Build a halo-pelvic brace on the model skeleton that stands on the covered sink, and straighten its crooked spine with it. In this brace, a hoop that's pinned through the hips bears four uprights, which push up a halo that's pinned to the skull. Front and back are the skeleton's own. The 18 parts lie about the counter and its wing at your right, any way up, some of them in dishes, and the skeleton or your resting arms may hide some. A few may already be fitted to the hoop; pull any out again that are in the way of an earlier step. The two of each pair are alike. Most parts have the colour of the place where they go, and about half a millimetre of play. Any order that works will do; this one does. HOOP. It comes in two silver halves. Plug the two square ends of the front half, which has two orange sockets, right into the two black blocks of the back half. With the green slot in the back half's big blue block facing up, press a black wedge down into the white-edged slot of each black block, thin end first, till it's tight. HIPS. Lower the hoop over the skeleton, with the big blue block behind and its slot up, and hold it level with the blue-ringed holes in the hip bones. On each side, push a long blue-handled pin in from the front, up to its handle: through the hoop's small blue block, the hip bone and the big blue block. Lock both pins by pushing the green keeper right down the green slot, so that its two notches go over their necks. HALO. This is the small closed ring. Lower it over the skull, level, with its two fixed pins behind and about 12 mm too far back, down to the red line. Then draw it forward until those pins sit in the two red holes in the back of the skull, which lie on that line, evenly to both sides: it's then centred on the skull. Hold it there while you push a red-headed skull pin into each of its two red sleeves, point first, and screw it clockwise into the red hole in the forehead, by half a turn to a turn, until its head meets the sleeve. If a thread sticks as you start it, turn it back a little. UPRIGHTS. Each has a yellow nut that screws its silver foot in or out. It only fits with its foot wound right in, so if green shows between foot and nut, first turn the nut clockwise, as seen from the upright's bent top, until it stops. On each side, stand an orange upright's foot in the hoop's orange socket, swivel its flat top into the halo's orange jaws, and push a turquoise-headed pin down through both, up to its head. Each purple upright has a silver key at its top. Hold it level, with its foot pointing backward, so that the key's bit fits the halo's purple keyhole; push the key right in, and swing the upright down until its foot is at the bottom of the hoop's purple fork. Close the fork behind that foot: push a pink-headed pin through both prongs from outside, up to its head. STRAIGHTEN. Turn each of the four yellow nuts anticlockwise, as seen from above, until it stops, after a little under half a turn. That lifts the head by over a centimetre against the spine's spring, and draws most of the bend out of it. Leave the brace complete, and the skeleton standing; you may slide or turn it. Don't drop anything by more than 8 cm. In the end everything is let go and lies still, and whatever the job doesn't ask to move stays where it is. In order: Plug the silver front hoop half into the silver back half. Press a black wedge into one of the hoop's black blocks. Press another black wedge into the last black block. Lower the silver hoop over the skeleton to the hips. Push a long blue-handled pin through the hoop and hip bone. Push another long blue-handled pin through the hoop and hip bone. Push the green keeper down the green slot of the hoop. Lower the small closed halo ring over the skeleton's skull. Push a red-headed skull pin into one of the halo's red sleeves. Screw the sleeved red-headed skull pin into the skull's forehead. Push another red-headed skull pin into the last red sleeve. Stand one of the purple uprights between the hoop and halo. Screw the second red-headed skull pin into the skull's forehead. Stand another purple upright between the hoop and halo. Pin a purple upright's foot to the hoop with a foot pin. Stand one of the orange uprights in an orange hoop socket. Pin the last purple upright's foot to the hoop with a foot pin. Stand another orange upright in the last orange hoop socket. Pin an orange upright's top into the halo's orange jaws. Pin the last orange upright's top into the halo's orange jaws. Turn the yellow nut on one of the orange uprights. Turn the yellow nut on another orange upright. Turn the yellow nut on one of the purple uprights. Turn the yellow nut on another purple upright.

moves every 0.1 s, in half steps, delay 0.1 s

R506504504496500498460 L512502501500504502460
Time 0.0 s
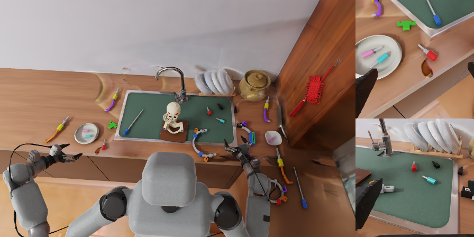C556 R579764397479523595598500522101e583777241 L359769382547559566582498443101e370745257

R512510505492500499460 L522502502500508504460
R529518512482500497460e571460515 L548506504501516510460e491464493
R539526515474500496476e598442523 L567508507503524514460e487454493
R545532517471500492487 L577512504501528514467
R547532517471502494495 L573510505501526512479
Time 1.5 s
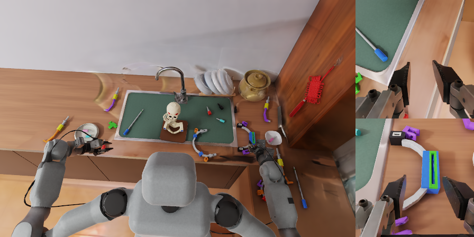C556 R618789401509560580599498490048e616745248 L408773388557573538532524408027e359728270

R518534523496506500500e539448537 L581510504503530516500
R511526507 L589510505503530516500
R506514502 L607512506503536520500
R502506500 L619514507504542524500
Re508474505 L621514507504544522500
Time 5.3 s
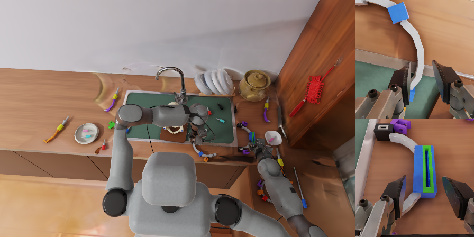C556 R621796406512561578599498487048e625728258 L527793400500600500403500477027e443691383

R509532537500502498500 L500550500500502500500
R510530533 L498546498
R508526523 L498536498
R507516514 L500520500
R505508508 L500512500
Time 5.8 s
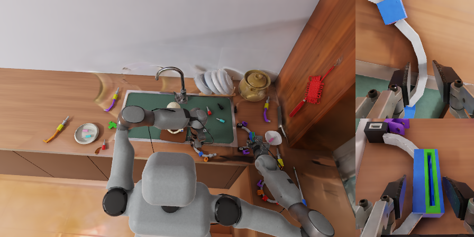C556 R622802414513561578599498486048e629724269 L527802400500600500403500478027e444695384

R504504504498502500473 L500504500502500500474
R504502502498502500473 L500502500500500500474
R502500500500500500481 L498500498500500500484e496508502
R502500498500500500490 L498500500500500500491
R502500498500500500490 L500500498500500500491
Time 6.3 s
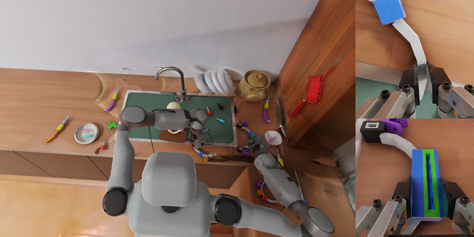C556 R623803414513561578599498485031e630723271 L527804400500600501403500478010e445696384

R500500500500500500490 L500498498500500500491
hold
hold
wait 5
R500488500 L500492500
R500474500 L500486500
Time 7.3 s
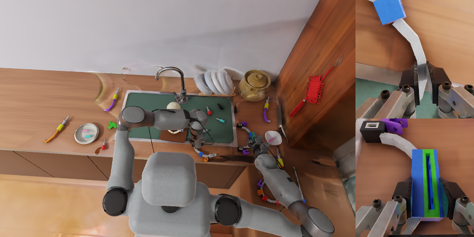C556 R623802414513562578599497485031e630723271 L527803400500600501402500478010e444696384

R484460503502496500490 L498476500
R470452504502492500490 L496470498
R436460503502484502490 L488470497
R410468505502478502490 L481474493502498500491
R380484501502472502490 L469480488502496500491
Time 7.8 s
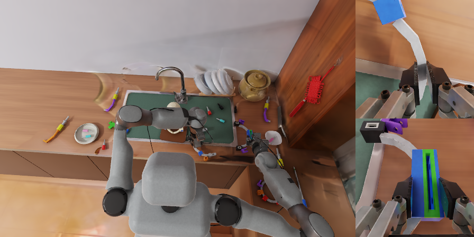C556 R615795414507562578600498493031e629725268 L525798399500600501403500477010e441693384

R366494502502468502490 L465486485500496500491
R359502498500466502490 L461490485500496500491
R365502498500468502490 L461490485502494498491
R383502495500474502490 L473494488
R401504491500480502490 L485496493
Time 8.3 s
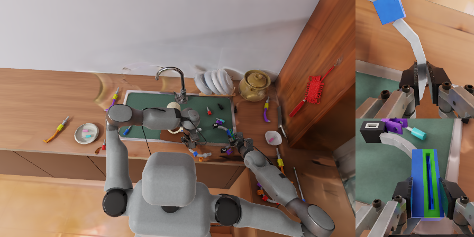C556 R583793414485561578598499520031e630722274 L516795396500600502404501473010e432690382

R427502489500490500490 L496498496
R447502488
R465500491 Le508488497
R477502494 Le508488497
R492502497
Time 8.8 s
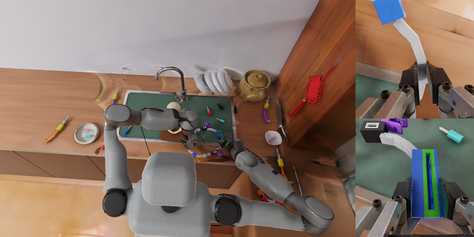C556 R569793413480561577597498526031e632719281 L515794395500600502404501472010e430689382

R494502496
hold
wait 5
L502504504498502498491
L504506506
L507506508
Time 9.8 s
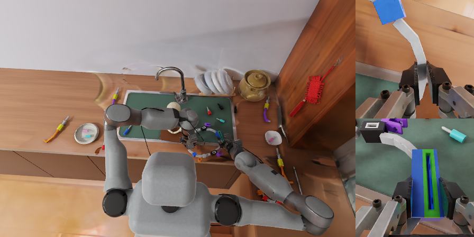C556 R568793412480561577597499526031e632719281 L515794396501600502404501474010e431688382

L508504503
L510502501
L510502501
L510502501
L508502501
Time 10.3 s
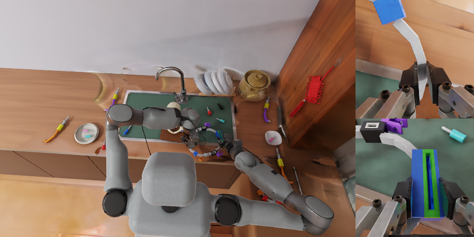C556 R568793412480561577597499526031e632719281 L517795397501600502404501474010e433689382

L510502501
L510502501
L510500501
L512500501
L508502501
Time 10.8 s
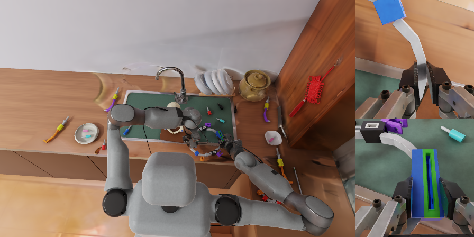C556 R568794412481561577597498526031e632719281 L519795397501600502404501474010e435689382

L506502500
hold
hold
L506502502
L510502501
L512502503
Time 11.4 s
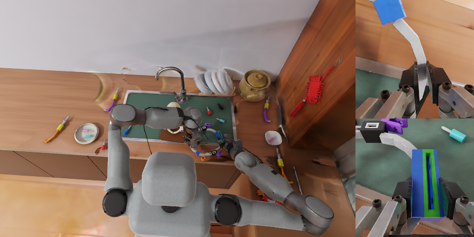C556 R568794412480561577597499526031e632719281 L521795398501600501404501474010e436689382

L512500503
L512500503
L512500503
L512500501
L512500501
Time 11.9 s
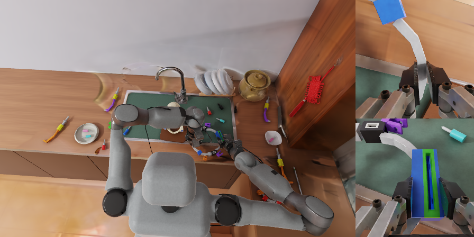C556 R568794412480561577597499526031e632719281 L524795398501600502404501474010e439690383

L506502502
L506502502
L508500501
L508500501
L506500500
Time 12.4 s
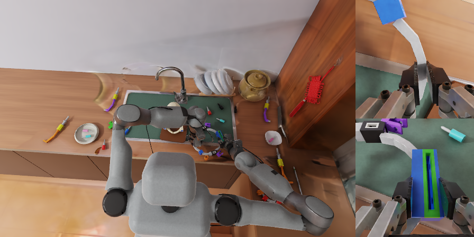C556 R568794412480561577597499526031e632719281 L525795399501600501404501474010e441690383

L504500500
hold
L504500500
L504500500
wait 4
L502500500
L502500500500500498514
L502500500500500498513
L502500500500500498511
hold
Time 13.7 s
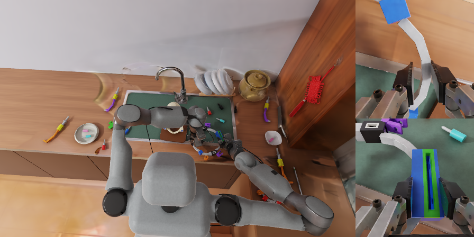C556 R568794412480561577597499526031e632719281 L526795399502600501404502474021e441691383

hold
R504500502
R504500502
R504500502 L498488500
R504500502 L498476500
R509504509 L492458501
R511508517 L484448501
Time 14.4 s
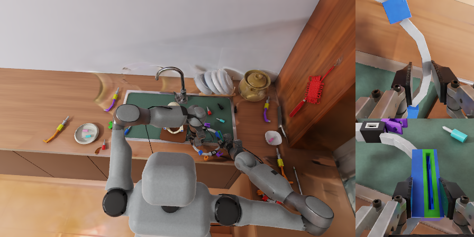C556 R568793412480561577596499526031e632718282 L526792399502600501404502473022e440689382

R521518537 L468444504
R530528550 L458446505
R529534538 L448450504
R519538517 L448452502e458450473
R508534501 L458462501e472450474
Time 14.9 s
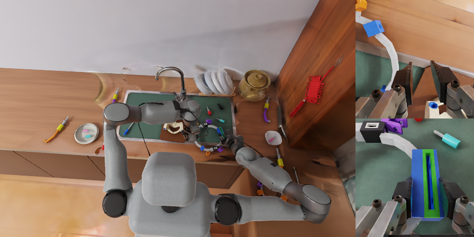C556 R572798421480560577596499526031e632714292 L517780399502600500404502473022e431683380

R506526500 L467472508
R506516502 L476486504
R504512500 L484490501
R504506500 L490496499e503480490
R502504500 L494498498e507480491
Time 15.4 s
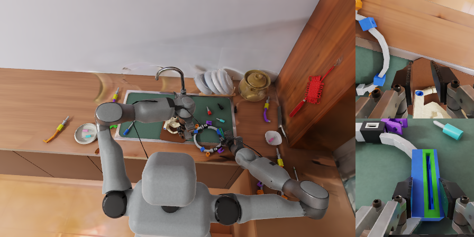C556 R572802421480561577597499526031e632714295 L512775400503600501404503473022e426677376

R504502500 L494498500
R504502500
R504502500
R504502500
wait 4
R500502500500502500514 L492502501500494496510
R500502500500502500513 L482504503499490492510
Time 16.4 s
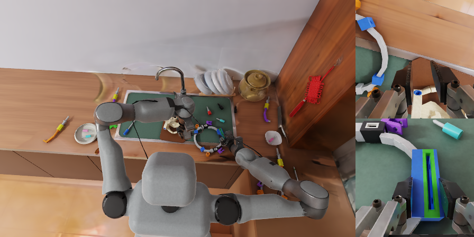C556 R573802421480561577597499526032e632714295 L511774400502600501404503473023e425675374

R496500498498500500510 L460508507499480484507
L448512506496472478500
L438516505496468476500e393516468
L442518500496468476500e395522462
R500492498 L440516502496470478500
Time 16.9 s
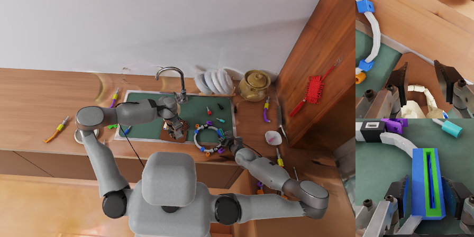C556 R573803421481561577597499525042e632714295 L501777402519598502414518453031e406678369

R502484496 L446514502496472478500
R505468490 L452516500497476480500
R505456484 L456516497497478482500
R509460513506496502490 L458514501497478482500
R515472543508490503490 L456514501495476482500
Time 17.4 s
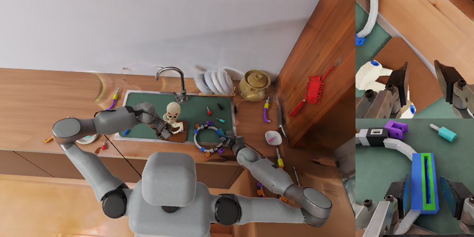C556 R573797419480561576597499526041e632715290 L488779403536593506431531435031e383686358

R536490578510488503493 L448516504495472480500
R548496601512486503500 L442518504496468476500
R552510606510484503500 L440518502496468474500
R556516608508484503500 L442518500496470476500
R556516604508486501500 L446518502496470478500
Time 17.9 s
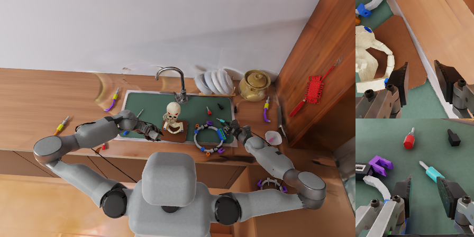C556 R578793440464552578591502541033e631711306 L475782405551585515457541419031e366698341

R556514602510488501500 L448516502494472478500
R541518591508490501500 L448516502494472478500
R532524584506494500500 L448516506496472478500
R517522565 L450516502496472478500
R508522552502498498500 L450516502497472480500
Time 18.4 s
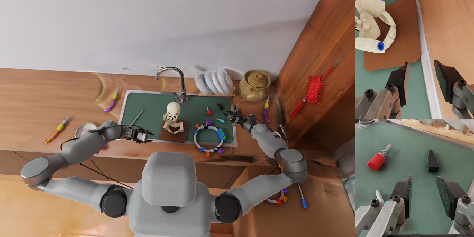C556 R584796463454545577586501551033e623712330 L462785406562574527487544411031e356709320

R504512526 L438518505496466474500
R507506510 L424520508496460468500
R508502499 L396532508493448460500
L380534511490438453500
L370542510488434451500
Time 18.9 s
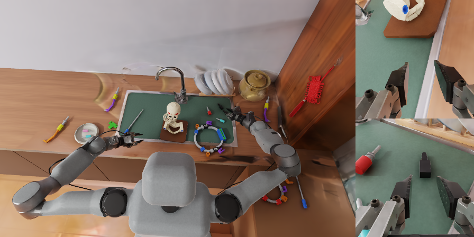C556 R585798468454545577586499552033e620714336 L444788409567555549532538413031e354719296

L370540510490436453500
L382540507491442459500
L394538506493448462500
L425530510494460470500
L443530512494470478500
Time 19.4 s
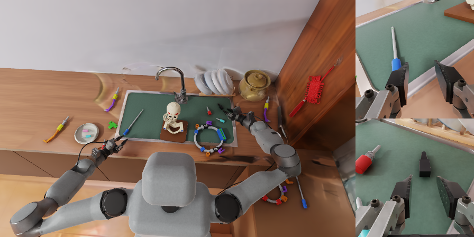C556 R585798468454545577586500552033e620714336 L416795412552534578581510442031e356723279

L472518522499480486500
L486522527497488492500
L498514522498494496500
L495510512
L496506504
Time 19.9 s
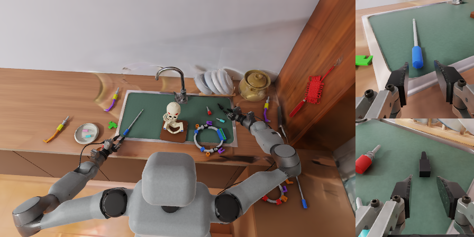C556 R585798468454545577586500552033e620714336 L411799418544531584588500453031e355723284

L496502502
L496500500
L496500500
L496500500e498494506
Le498494506
hold
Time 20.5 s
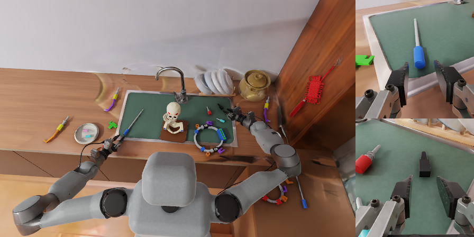C556 R585798468454545577586500552033e620714336 L410799418544531584589500454031e355723285

hold
hold
R495506510
R489510519
R482516529
R481520536502500500500
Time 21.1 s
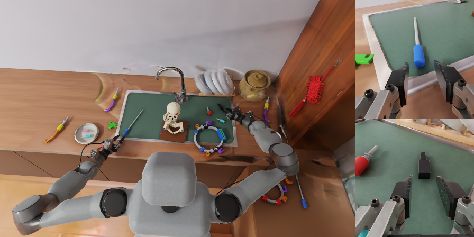C556 R584800470454545577586500551033e619715338 L410799418544531584589500454031e355722286

R482522533
R486522529
R492512523
R493506515
R498502506502498498475
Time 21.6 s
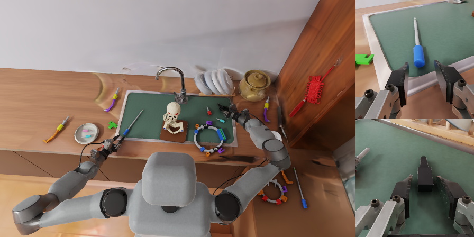C556 R581804477454544577586499551033e614719345 L410799418544531584589500454031e355722286

R498502502502498498475
R498502500500500500483
R496502500498500500492
R498502500500500500492
R498502500500500500492
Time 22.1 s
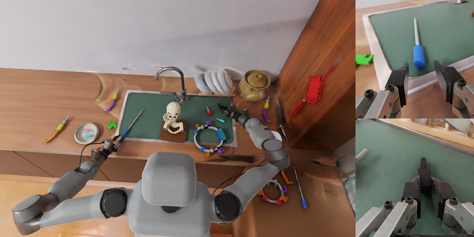C556 R581804478454543577586499552016e613720346 L410799418544531584589500454031e355722286

Re496492506
Re496492506
hold
hold
hold
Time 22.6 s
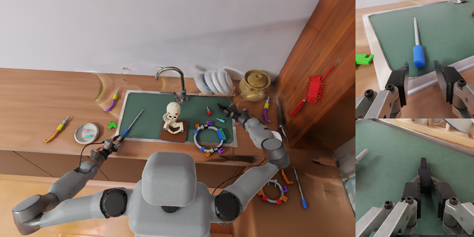C556 R580804478454543577586499552016e613719346 L410799418544531584589500454031e355722286

hold
R500488498
R500476498
R498448498502496496490
R496430496505490492490
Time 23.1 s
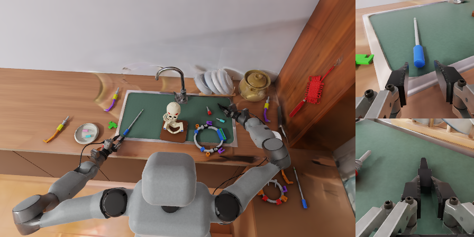C556 R580802477454545577585499552016e613717345 L410799418544531584589500454031e355722286

R489434493511480483490
R485454483512474477490
R476470472519458462490
R469476464526444450490
R467478460528438444490
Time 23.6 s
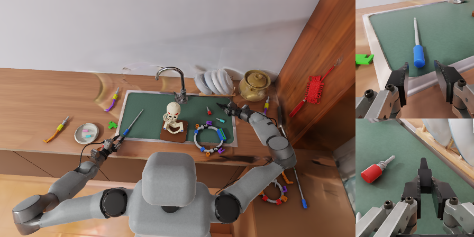C556 R576792471445549568564472572016e614708344 L410799418544531584589500454031e355722286

R465476458530436442490
R465474458530434442490
R461476457530432442490e490456499
R459476457530432442490e493458492
R453470459530432446490
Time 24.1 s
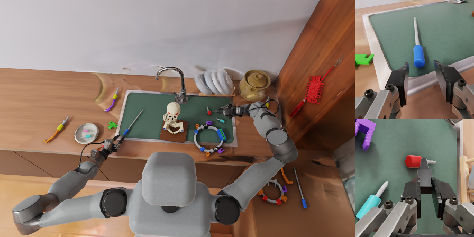C556 R568790459442567546488437577016e611696345 L410799418544531584589500454031e355722286

R451470458530432444490
R452474453530432442490
R450476450528432444490e495452480
R448476450528430444490e493456480
R446476452528432444490
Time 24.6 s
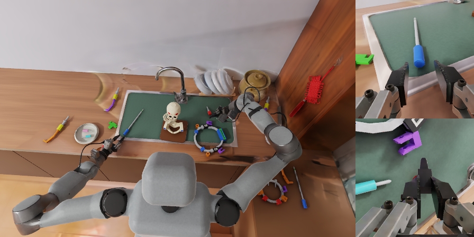C556 R560786447460585535419450530016e608684342 L410799418544531584589500454031e355722286

R446476450526434444490
R451484456521444454490
R459490463517454465490
R476510476510472479490e472462502
R481524485503488492490e469470510
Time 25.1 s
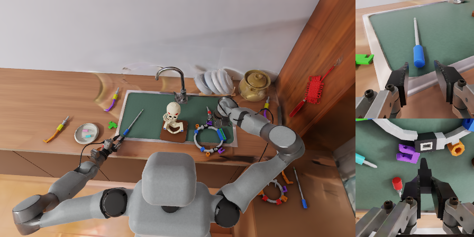C556 R551783438480590539403488478016e605675340 L410799418544531584589500454031e355722286

R501524492502496494490
R500514494
R498506496e488490503
Re488488503
hold
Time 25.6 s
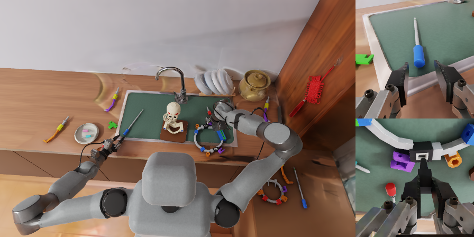C556 R550787437482590539404492474016e601671341 L410799418544531584589500454031e355722286

R498496502
R498496500
R498496500
hold
hold
hold
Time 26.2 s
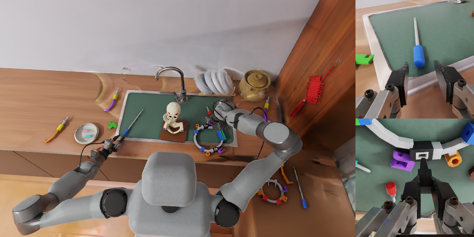C556 R550787437482590539404492474016e600670341 L410799418544531584589500454031e355722286

R500502502498500498490
R502506502
R502510502
R500514500e479488510
R500514500e475484510
R506512500
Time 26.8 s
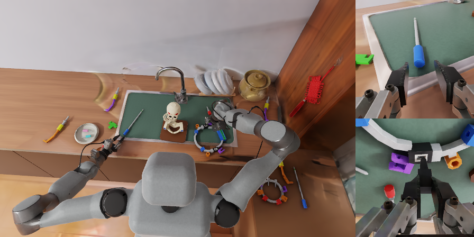C556 R549789437482591538404492474016e597669343 L410799418544531584589500454031e355722286

R504512500
R500514500
R500516498e485494509
R500514498e481492509
R502508500
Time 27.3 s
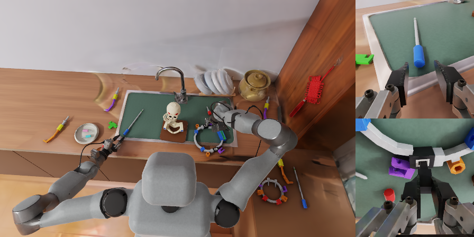C556 R549792437482591539404492474017e595668344 L410799418544531584589500454031e355722286

hold
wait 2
R500504500
R498506500
R498508500
R500508502
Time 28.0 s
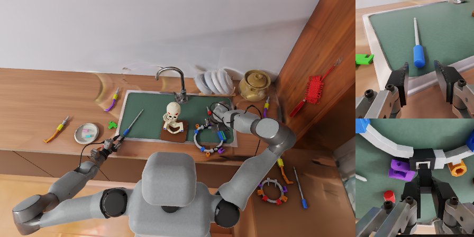C556 R549793437482591538404492474017e593668345 L410799418544531584589500454031e355722286

R502510500e488494507
R504508500e486494505
R504506498
R502508498
R500510496
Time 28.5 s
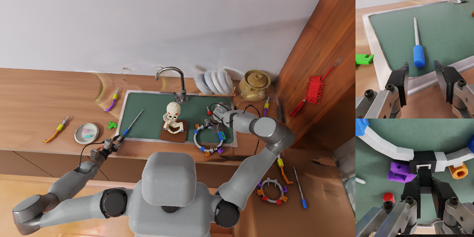C556 R549794437482590539404492474017e592667346 L410799418544531584589500454031e355722286

R500512496
R500514496
R502518496
R502516496
R502514494
